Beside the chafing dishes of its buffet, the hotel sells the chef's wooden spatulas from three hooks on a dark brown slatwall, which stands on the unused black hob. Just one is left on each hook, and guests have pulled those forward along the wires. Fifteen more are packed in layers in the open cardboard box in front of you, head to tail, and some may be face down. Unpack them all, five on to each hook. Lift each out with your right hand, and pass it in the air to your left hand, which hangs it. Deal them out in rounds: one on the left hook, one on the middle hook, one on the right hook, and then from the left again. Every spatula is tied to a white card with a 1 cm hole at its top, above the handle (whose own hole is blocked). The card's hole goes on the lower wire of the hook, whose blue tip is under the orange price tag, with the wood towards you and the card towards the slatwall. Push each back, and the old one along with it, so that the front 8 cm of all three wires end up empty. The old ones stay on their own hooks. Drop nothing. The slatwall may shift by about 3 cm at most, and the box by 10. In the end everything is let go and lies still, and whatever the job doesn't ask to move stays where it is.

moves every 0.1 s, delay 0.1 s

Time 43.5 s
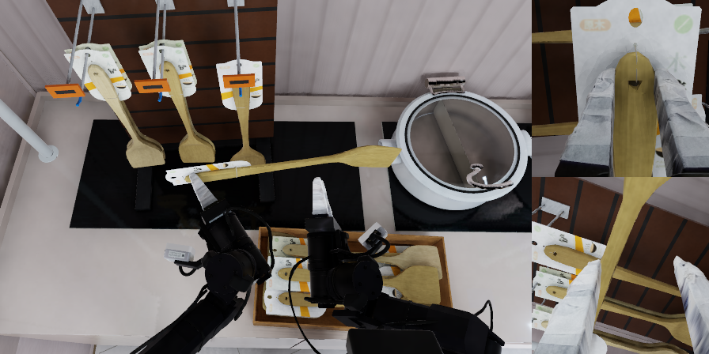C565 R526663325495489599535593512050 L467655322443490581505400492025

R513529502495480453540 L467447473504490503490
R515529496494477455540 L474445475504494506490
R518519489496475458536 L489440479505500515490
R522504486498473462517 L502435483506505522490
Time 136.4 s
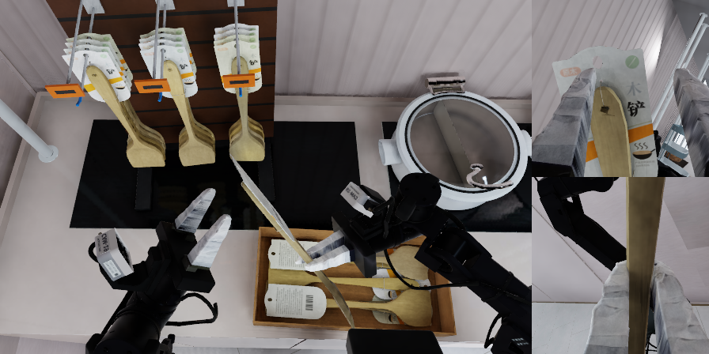C565 R515651285408497461466552578016 L487610293555443561542455421049

R496490494503496505490 L501500492499503501500
R499496499502499502490 L498499497
L499499497
L499498498
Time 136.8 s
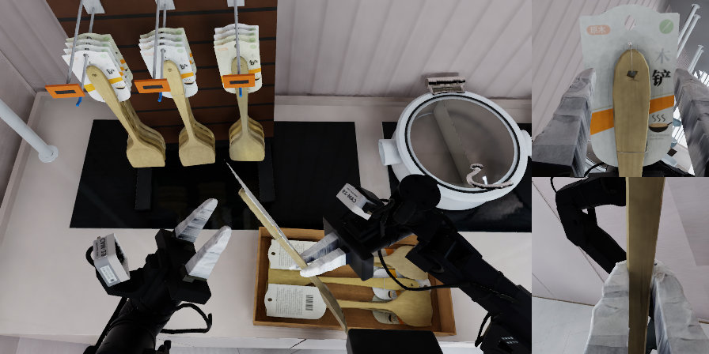C565 R513647282410492456458546578016 L487610291558445560539454420049

L500499498
hold
hold
hold
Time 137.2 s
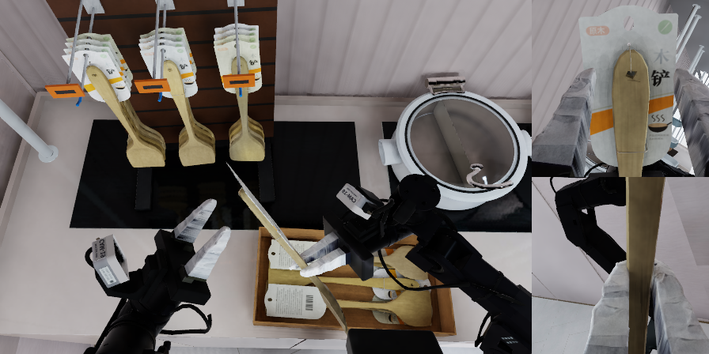C565 R513647282410492456458547578016 L487610290558445560539454420049

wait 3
L506501504499498499500
L512503508498497499500
L519501507497502499500
L519497508499503499500
